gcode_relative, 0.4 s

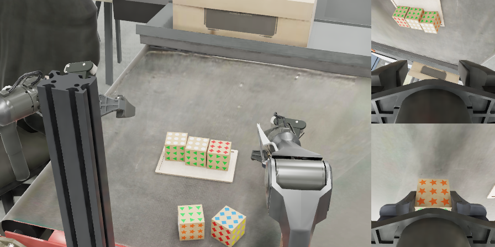R 442 -255 73, 56 -11 -82, 10 99 -7, 55. L 348 151 227, 73 -33 -60, 14 93 -33, 85. Camera -548 -284 913, 77 23 -59, 28 -96 0

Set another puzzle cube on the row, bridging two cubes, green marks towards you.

T1 G91 G1 X-8.0 Y37.2 Z27.1 A-24.3 B5.4 C27.6 S14.4
T2 G91 G1 X0.1 Y0.3 Z-0.1 A0.0 B0.0 C0.0 S85.4
